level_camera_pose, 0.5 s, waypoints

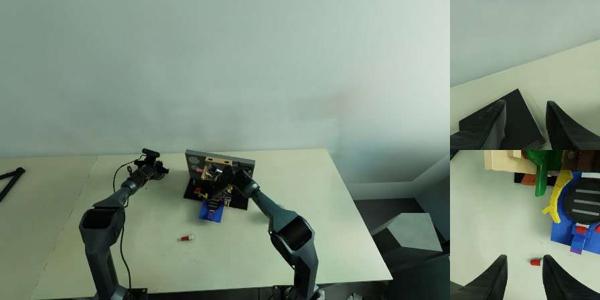R -76 743 399, -51 86 8, 85 51 -12, 32. L -344 810 622, -1 57 82, 95 26 -17, 39. Camera 936, 1 75 66, 100 -1 0
R481686350449586508585551488032 L414703405499557582595526483039

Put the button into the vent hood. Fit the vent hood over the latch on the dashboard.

R476695340465593507584528547033 L399711404479570568596501528040
